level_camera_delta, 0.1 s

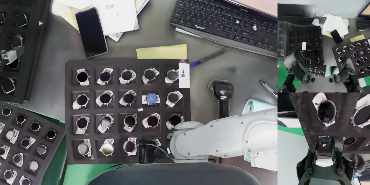R 118 957 8, -2 100 0, -3 0 100, 39. L -336 676 251, 19 61 77, 97 1 -25, 121. Camera 991, 0 98 18, 100 0 0

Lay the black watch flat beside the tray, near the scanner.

R500502500500500500491
